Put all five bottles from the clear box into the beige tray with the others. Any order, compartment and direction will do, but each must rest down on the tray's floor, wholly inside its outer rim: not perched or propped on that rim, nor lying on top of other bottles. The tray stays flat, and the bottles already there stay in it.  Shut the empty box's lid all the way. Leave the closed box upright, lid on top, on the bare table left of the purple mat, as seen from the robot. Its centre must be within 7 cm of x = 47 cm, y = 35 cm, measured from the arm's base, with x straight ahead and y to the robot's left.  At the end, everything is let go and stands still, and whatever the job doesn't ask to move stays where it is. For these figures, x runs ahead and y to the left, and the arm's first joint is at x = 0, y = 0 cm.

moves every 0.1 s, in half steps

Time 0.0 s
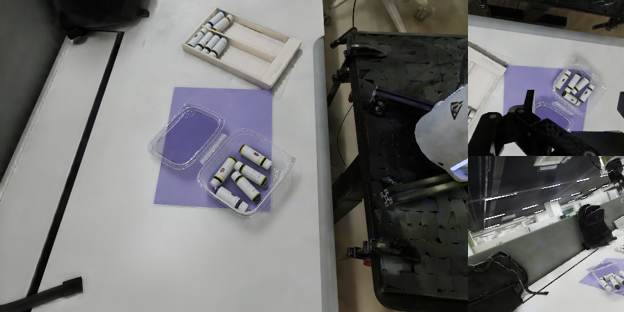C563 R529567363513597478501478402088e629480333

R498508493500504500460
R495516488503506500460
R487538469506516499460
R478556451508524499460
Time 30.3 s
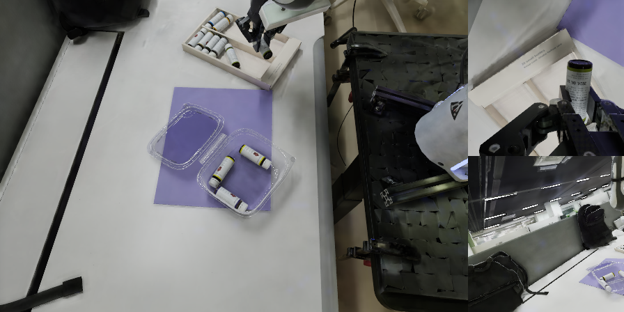C563 R515641397496600503408497460022e575489349

R478584567492512488490
R476582527494504492490
R473574501495498493490
R472552493495498496490
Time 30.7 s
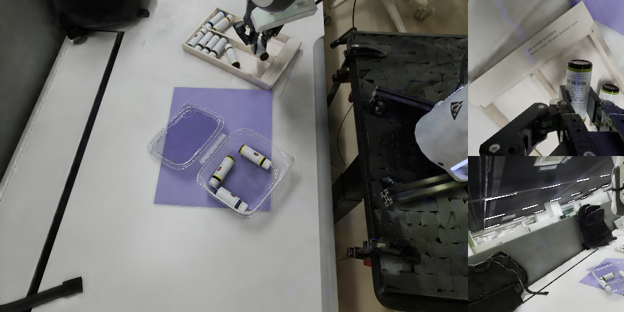C563 R514652403500600501407500463022e567496356

R475534492
R480520496
R483512499
R486506499
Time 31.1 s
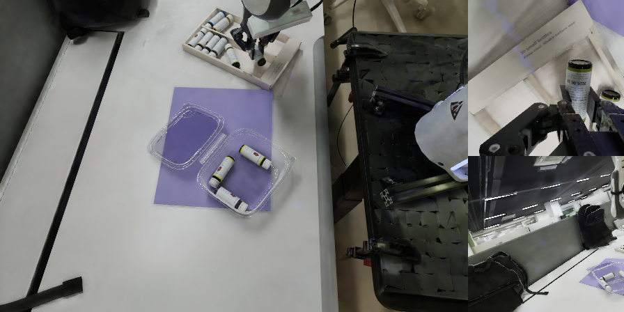C563 R513655403500600500407500462022e564499358

R487504497
R487502497
R487502497
R487502497
R487502497
R488502495
R488502495
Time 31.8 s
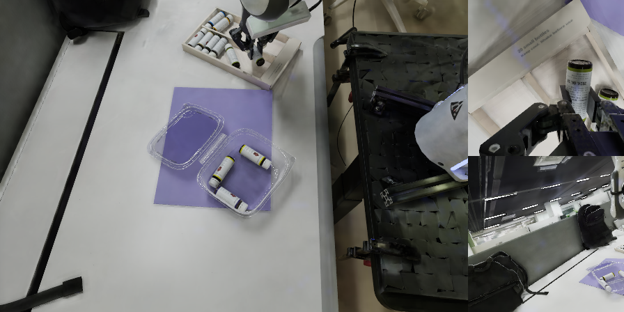C563 R512655403500600500407500462022e564499358

R493502496
R495502496
hold
hold
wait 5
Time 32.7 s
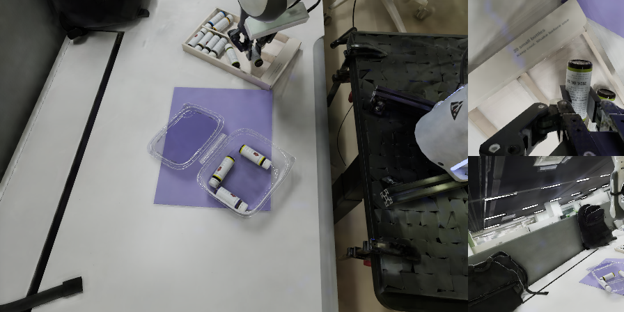C563 R511656402500600500408500462022e563500358

R501510498
R501522498
R500534500
R500544503
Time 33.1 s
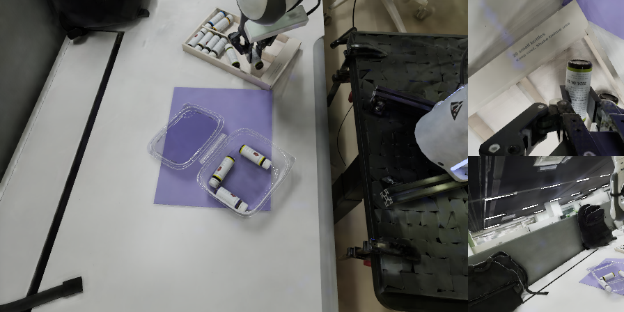C563 R511658402501600499407500463023e562501359

R499542504
R498536506
R496526507
R496516507
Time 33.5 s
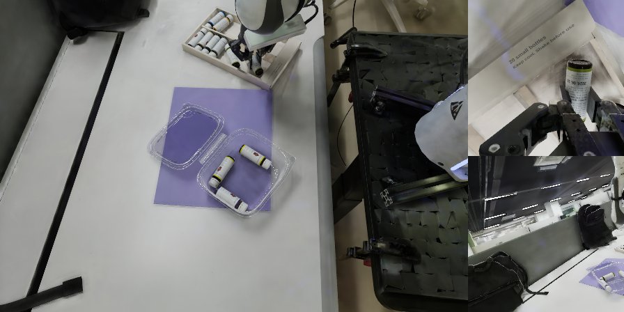C563 R512663401501600499407501463023e559504361

R495508506503498503514
R496502507503498503510
R498500506503498503510
R499500504
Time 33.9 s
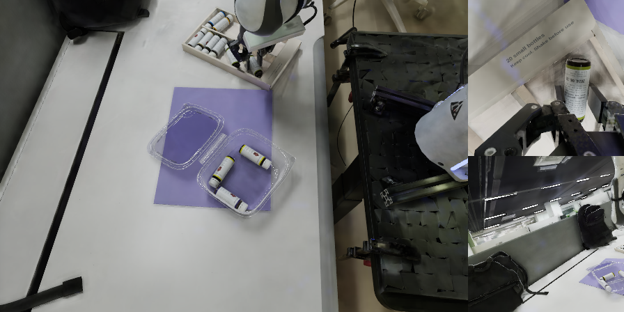C563 R511664402501600499407501463033e559505361

R499500504
hold
hold
hold
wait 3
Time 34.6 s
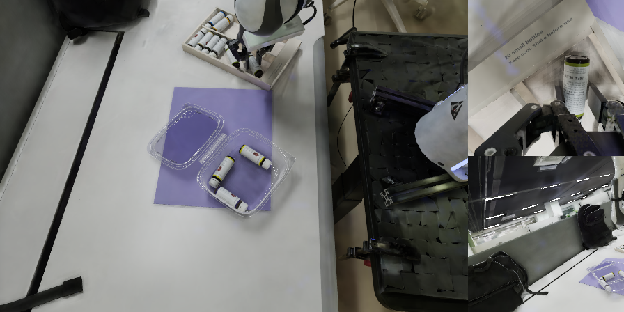C563 R510664402500600500407500463033e559505361

R504502498
R504502498
R504500498
R506500499
R506498499
R506498499
R506488499
R506478499
R505446494
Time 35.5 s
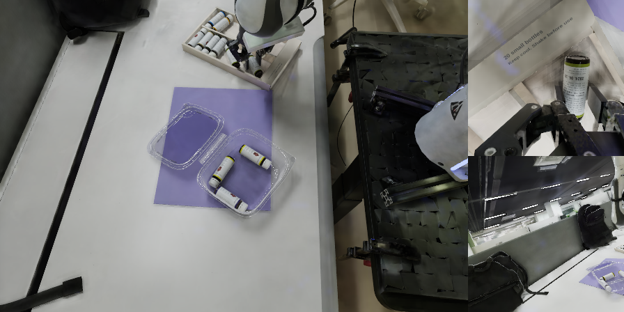C563 R510664402500600500407500463033e559505361

R505416491
R506394448503490497500
R511382405505482491500
R514396354507476488500
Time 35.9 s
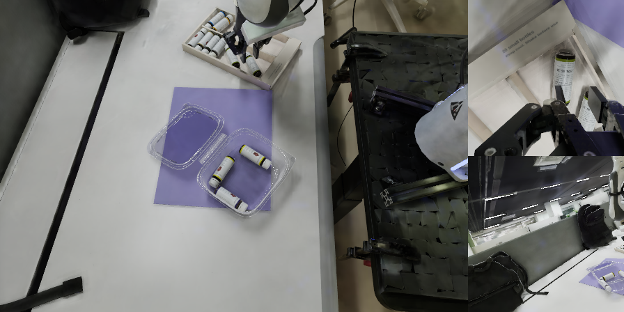C563 R508654398500600503410501457033e564498355

R517412322510472485500
R521428308510470485500
R524438310513470485500
R525444319513472485500
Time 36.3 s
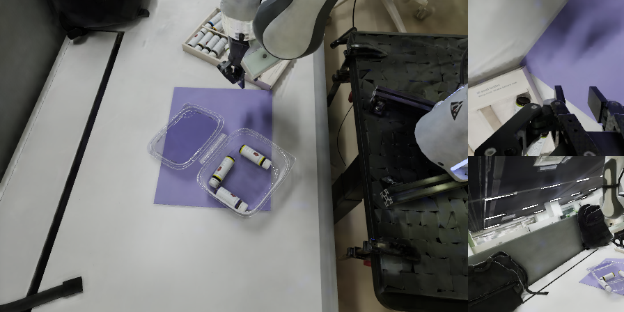C563 R506645369505600508419508442033e570490340

R523444327514472483500
R519446332512472482500
R517446335512472482500
R515458347511472483500
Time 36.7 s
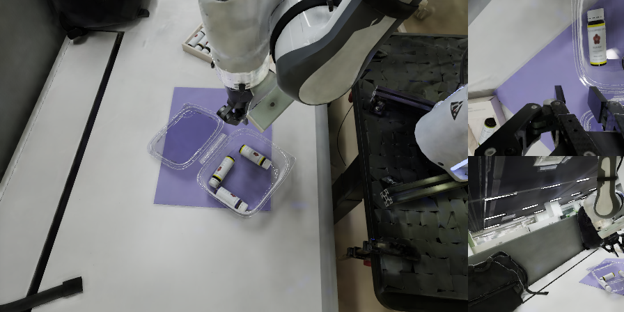C563 R507641345510599513428516432033e574487331

R511470361513470485500
R507502413511476486500
R504532457510480488500
R504544498508488491500
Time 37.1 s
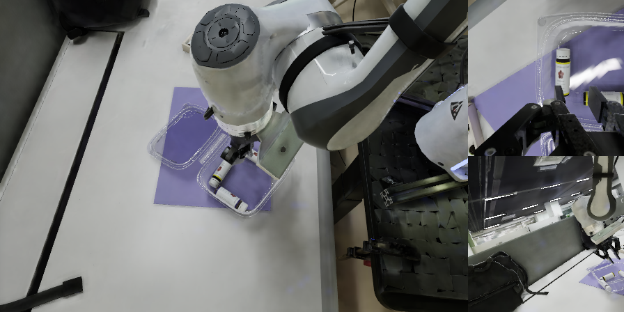C563 R508640326513597519441523422033e575487325

R503550518506492492500
R496540520504496495500
R492528519
R490516518
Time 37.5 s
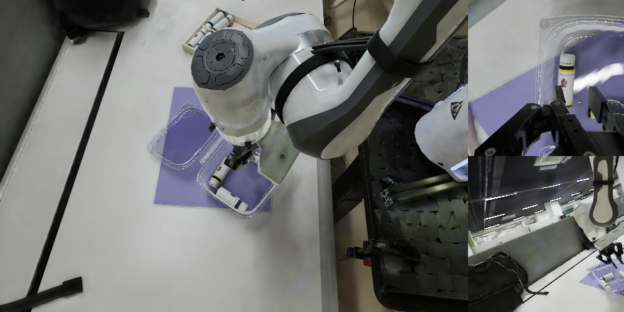C563 R510646327515597520443525422033e570490324

R490508515
R491502514
R493500512
R494498513
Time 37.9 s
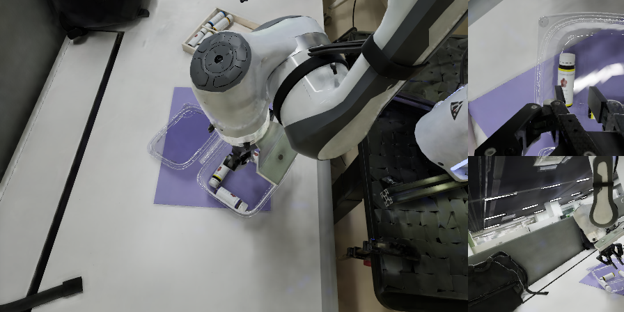C563 R509647327515597520443525422033e568491324

R494498513
R495498512
R495500509
R496500507
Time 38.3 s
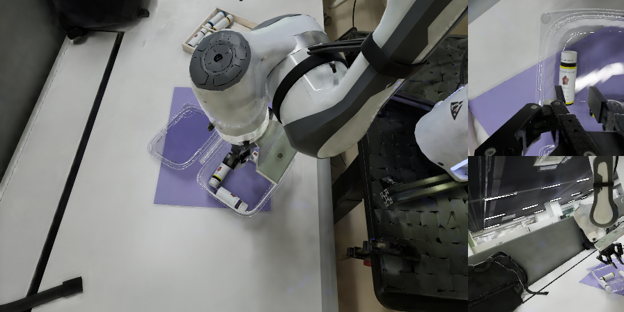C563 R509647328515597520443525422033e568491324

R498500506
R498500506
R498500506
R496500505
R497500503
R497500503
R499500504
R499498504
R499498504
R499498504
R499498504
R501510506
R502522510
R507548514
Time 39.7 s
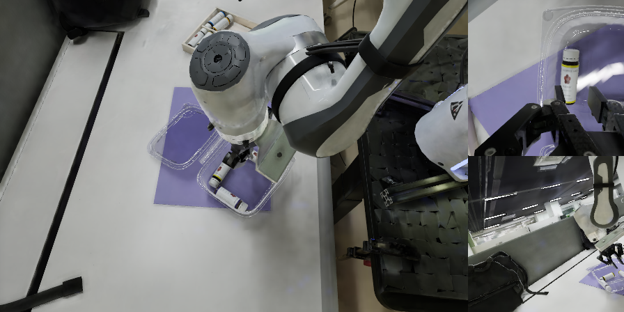C563 R509649329515597521444525421033e567492324

R510572516
R510578513
R508576509
R502558504
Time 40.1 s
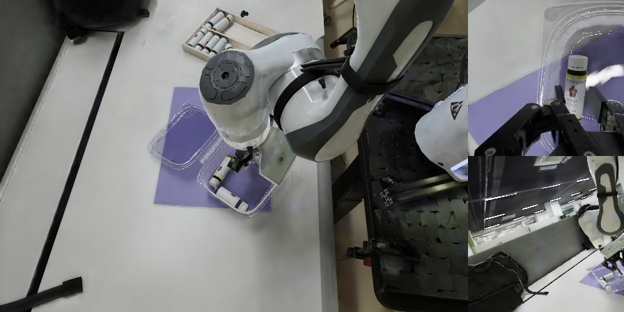C563 R511659331515597520445525421033e560496324

R496540499
R493526499
R494516498
R496508499
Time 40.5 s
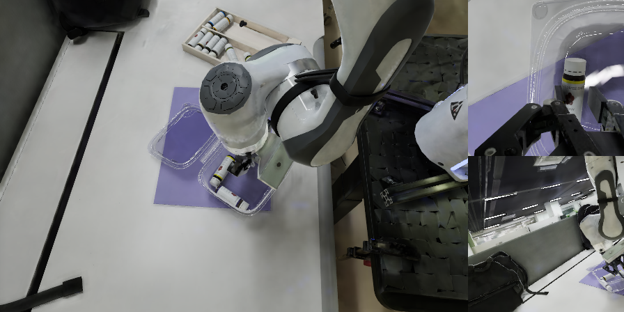C563 R510663331515597520445525421033e557499323

R498504499
hold
hold
hold
R498502499502502501467
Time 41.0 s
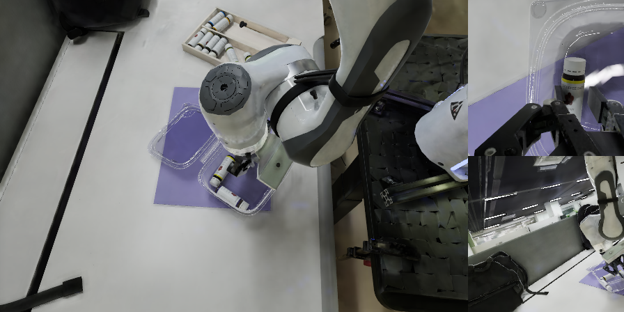C563 R510663331515597520444525421031e556500323

R498502499503502500467
R498502499503500500470
R500504497503500500477
R498494496503500500477
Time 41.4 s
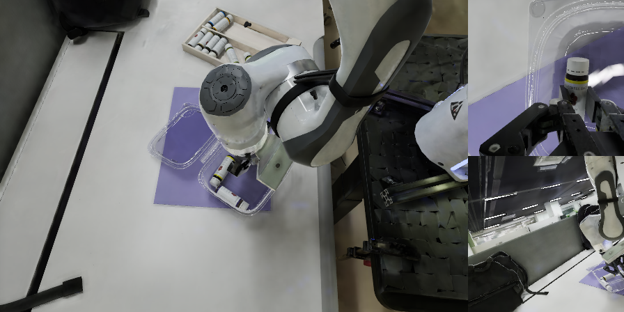C563 R510663331515597521444526421022e556500323

R498484496503500500477
R495454491
R493426486
R491382482
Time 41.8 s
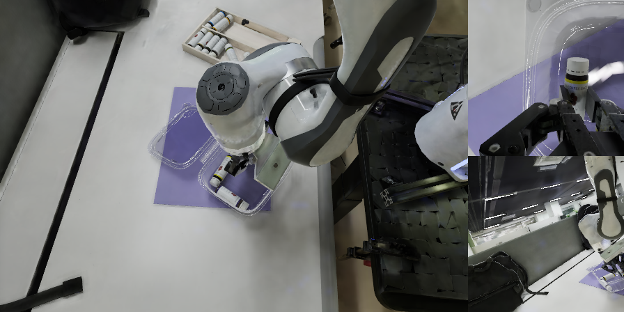C563 R508660331514597522444526421022e559498323

R492348481501502498490
R501350524497512503490
R511364569493520505490
R527410621492526506490
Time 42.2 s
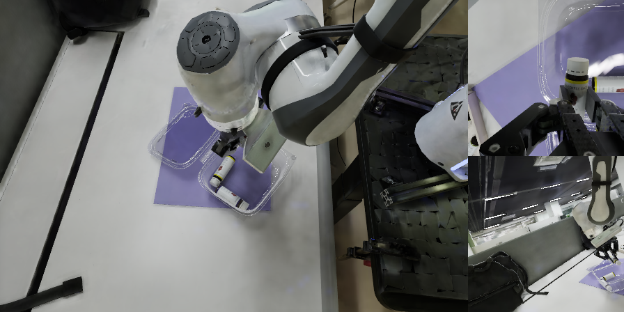C563 R503642335512597522438524425022e570490326

R539448657489528507490
R545478669488530508490
R540494665487530510490
R534498660487530513490
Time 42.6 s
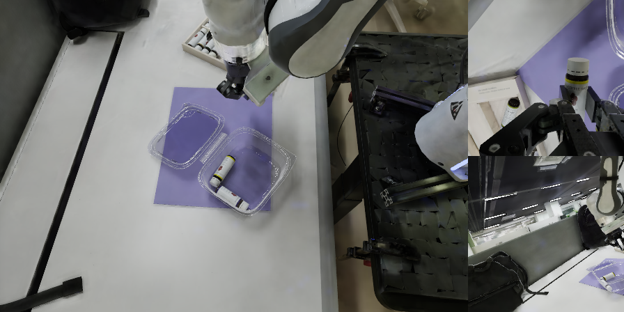C563 R507638362511598517425519436022e575487334

R527500657487530513490
R519502656487530513490
R515506658487530513490
R509508663488530511490
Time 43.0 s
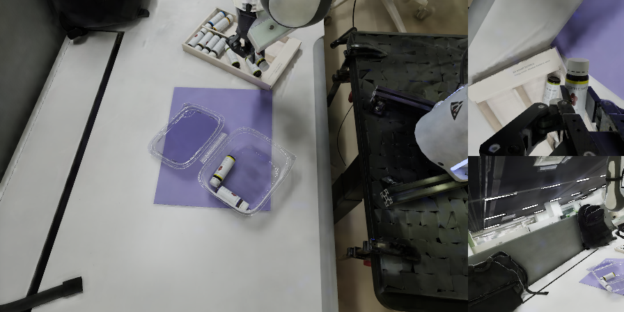C563 R512638387507599510414511450022e575488342

R505512667488528511490
R502516667488528511490
R501518666487528510490
R493534647486524507490
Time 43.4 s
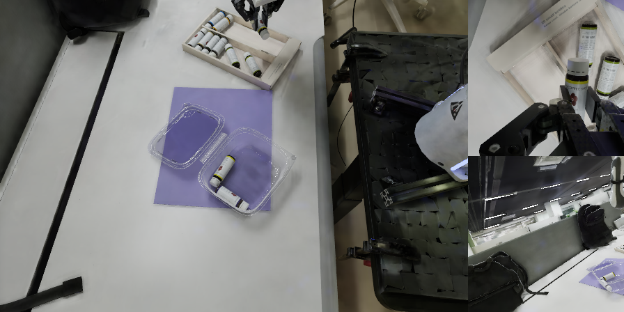C563 R515639414502600506406505465022e571492352

R488546628485520506490
R478564580486510504490
R471578541489500504490
R470572509490496502490
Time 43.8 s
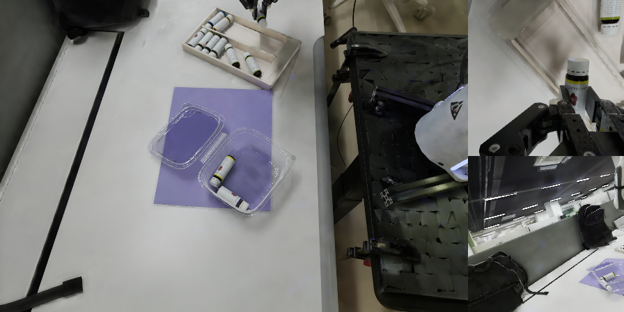C563 R515647428502600503404503472022e566500362

R469560493493494502490
R474540491495494503490
R478524495496494505490
R483512496495496506490
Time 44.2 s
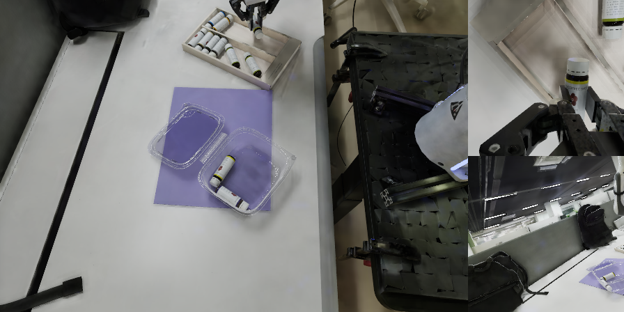C563 R513654427503600502405503470022e562504364

R486506499495496506490
R487502497495496506490e496504499
R490502497496498505490e496502499
R491500495496498505490
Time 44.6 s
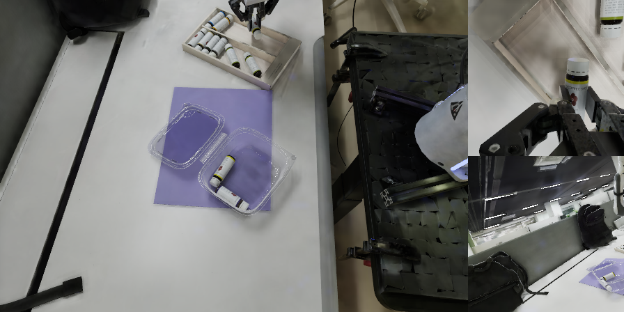C563 R512654427502600501405502470022e561505365

R493500496
R491500495
R493500496
R493500496
R493500496
R493500496
R493500496
R493500496
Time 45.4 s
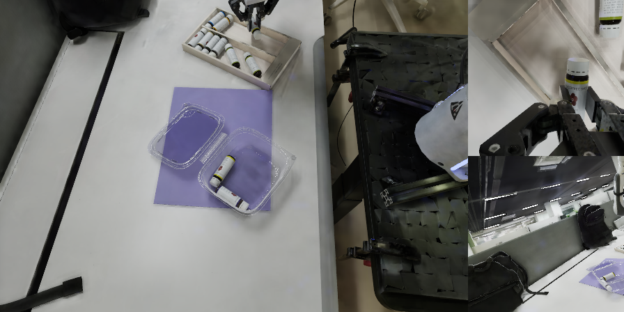C563 R512654427501600501405501469022e561505365

R495500496
R495500496
R498500496
R498500496
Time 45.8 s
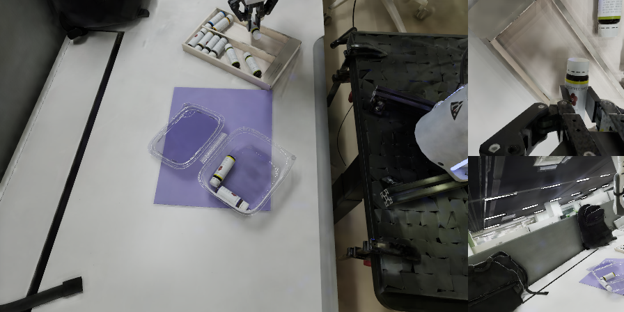C563 R511654427500600500405500469022e561505365

R498500496
R498500496
R498500496
R498498496
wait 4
R501510498
R501522498
R501536498
R500546500
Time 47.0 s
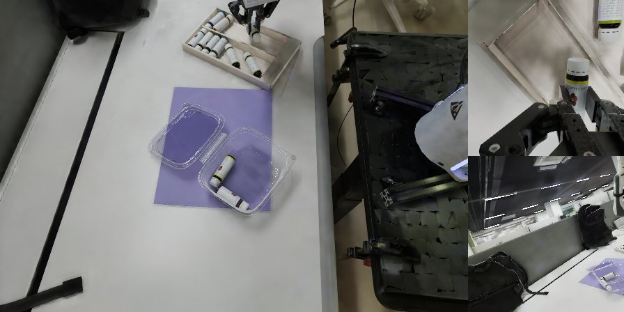C563 R511657426501600499405501469022e560507365

R499544504
R498538506
R498526509
R498518509
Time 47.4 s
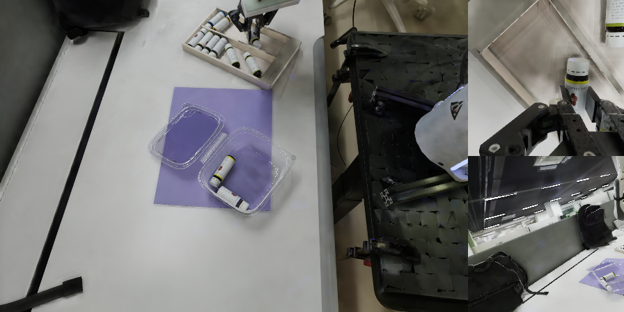C563 R512662426502600500405501469022e558510367

R498510509502498504514
R496504507502500504510
R498502506500500503510
R499502504
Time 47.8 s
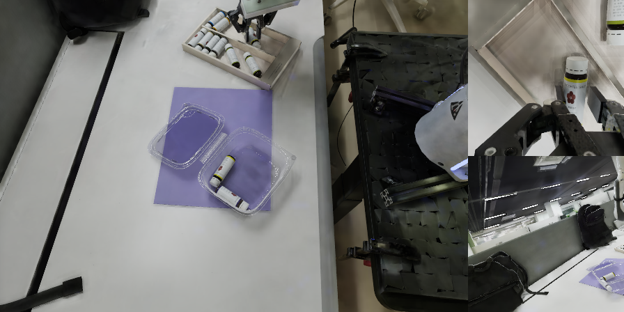C563 R511663426501600500405501469032e557510367

R499502504
R502504504
R502504504
R502504504
R502504504
R502504504
R502504504
hold
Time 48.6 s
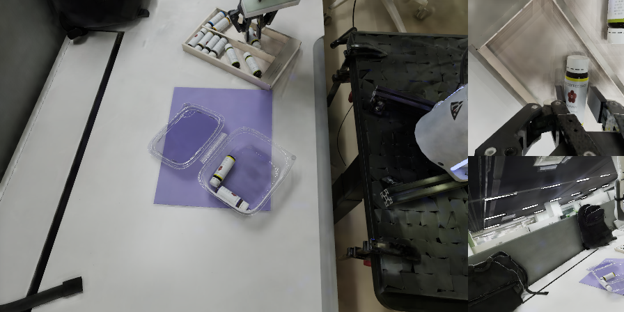C563 R511663427500600500405500469032e558511368

hold
hold
hold
hold
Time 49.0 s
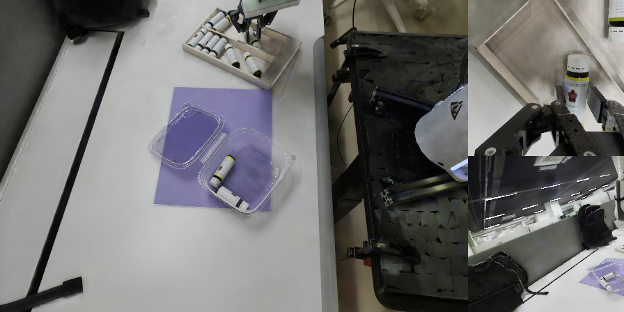C563 R511663427500600500405500469032e558511368

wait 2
R500488500
R500478500
R501448493
R503420484500498500500
R502404437497492500500
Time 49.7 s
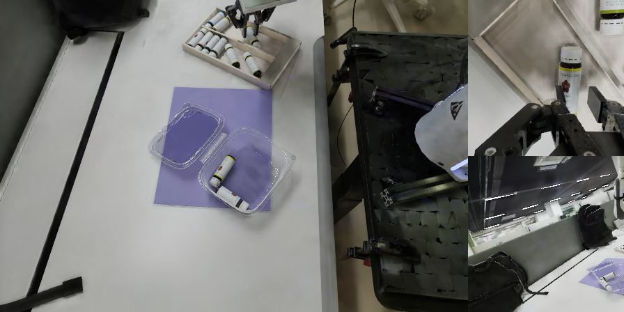C563 R509659428498600501405498468032e559508367

R508398390493486499500
R513412340492480501500
R515428308489476501500
R518444295490474502500
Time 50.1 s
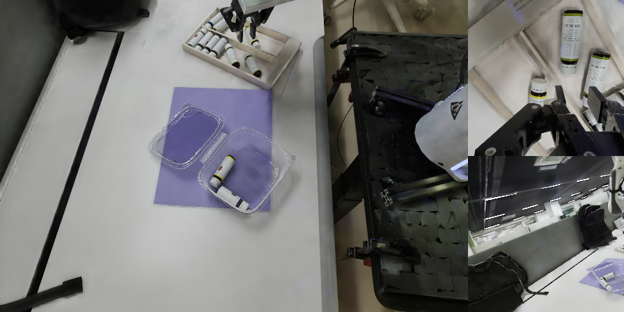C563 R506650413496600498408496461032e564500359

R520452296492474504500
R519456303492474506500
R520458306492476509500
R517458309492476509500
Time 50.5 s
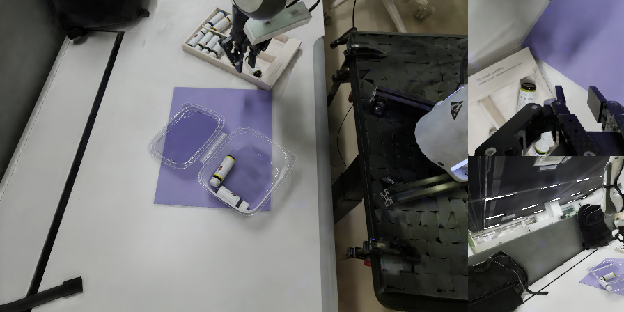C563 R505645380494599491415491448032e570492349

R517458312492476509500
R515458315495476509500
R515458318495476509500
R515460321495476512500
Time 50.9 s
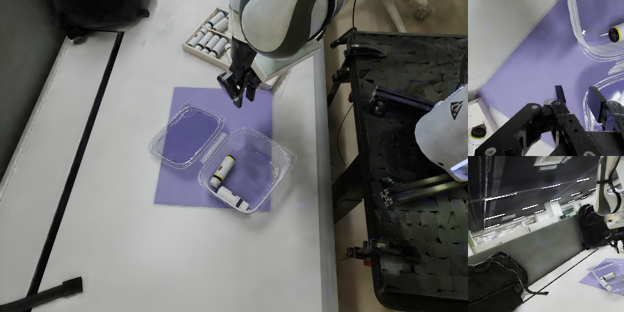C563 R503642352491599486423484438032e575487340

R515460321495476512500
R514462325495476512500
R513466330497476510500
R509480344497476510500
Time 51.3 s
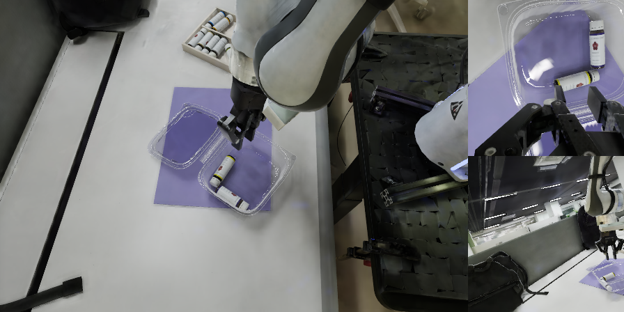C563 R502638328488598482432479430032e578485333

R506494357498476512500
R502522400501480508500
R500548438501484506500
R499560473500490503500
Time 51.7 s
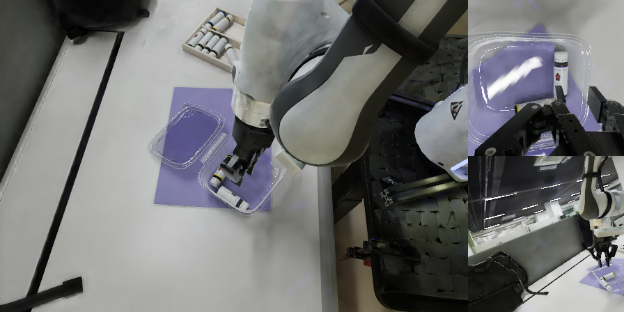C563 R502639308485597479443474422032e576486328

R494562492500494500500e431536505
R490550500e444530505
R489536501
R492522501
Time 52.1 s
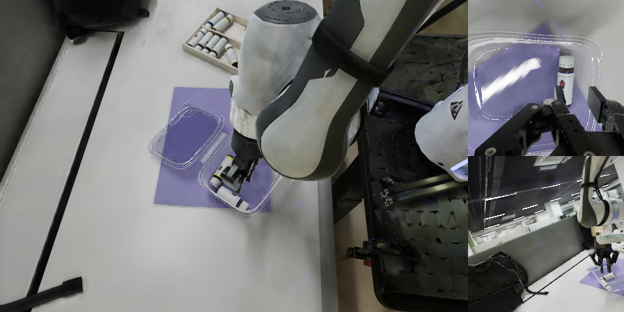C563 R501646308486597479444474421032e569490330

R496514499
R497508500
R500504500
hold
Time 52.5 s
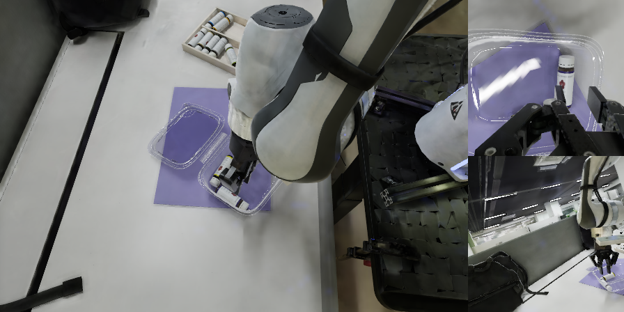C563 R501647308486597479444474421032e567491330

hold
hold
R498514499502500501500
R497526497
R492552491
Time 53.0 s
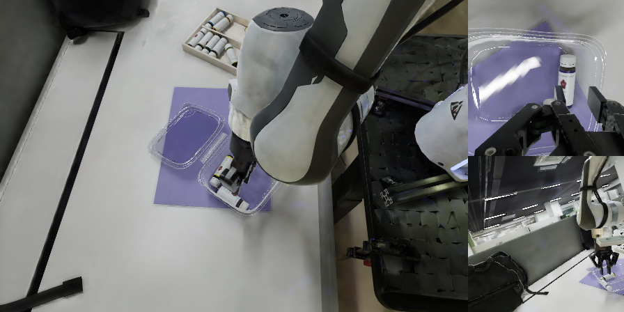C563 R500648308485597479445474421032e565493330

R487574484
R488580483
R489578485
R491562492
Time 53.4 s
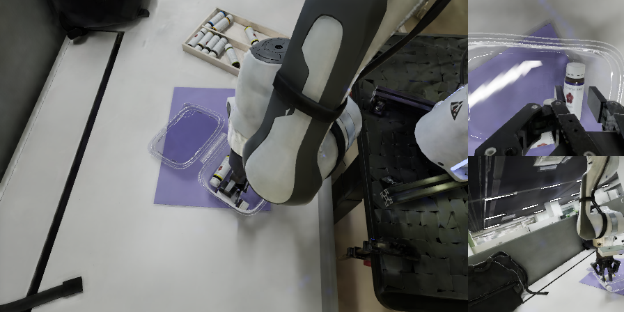C563 R500657306485597480445475420032e557499332

R491544498
R491526498
R493514499
R494506498
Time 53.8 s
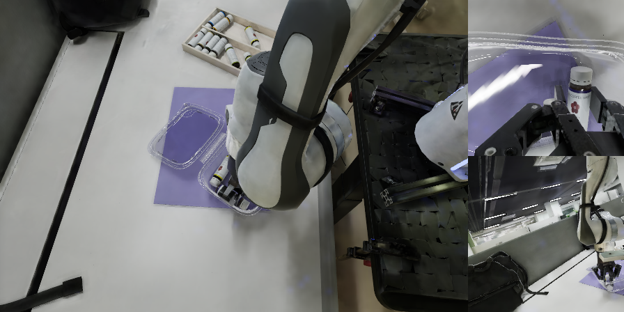C563 R499663306485597480445475421032e551504335

R497502497
hold
hold
hold
R500500497497498500467
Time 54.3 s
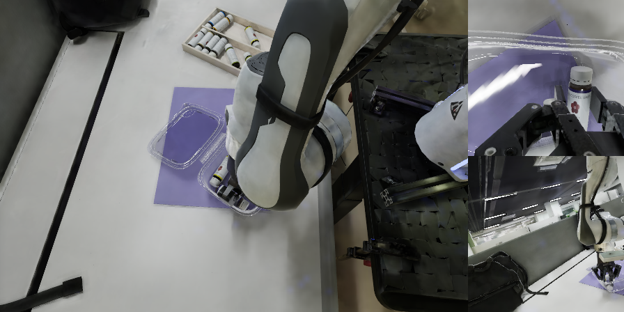C563 R499663306485597480445475421031e551505335

R498502499497498500467
R498502499498498499470
R500504500500500500477
R502492501500500500477
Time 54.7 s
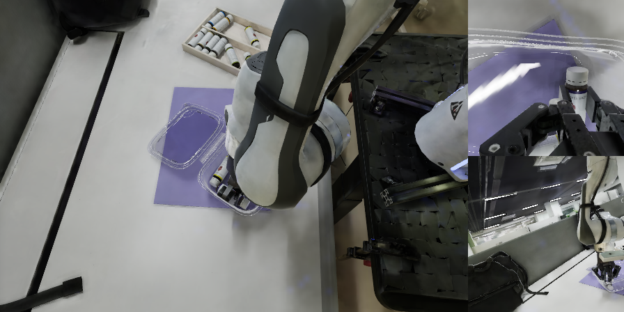C563 R499663306485597479445474421022e551504336

R503480503500500500477
R508448509
R511414515
R521372528
R533338542501502496490
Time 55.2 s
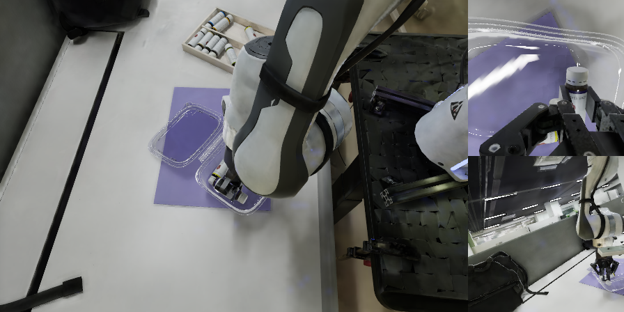C563 R497656308484596478446473420022e557499334

R548344583504508493490
R563364619505512491490
R577408652507516488490
R582448671509518486490
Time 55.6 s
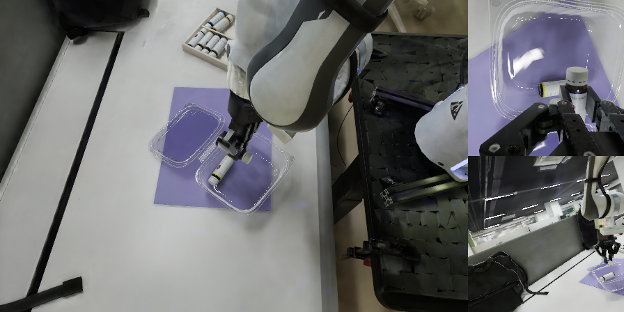C563 R500640322485597481443476421022e575487331

R581476678507520485490
R574490678507520485490
R568494675507520485490
R564494671507518485490
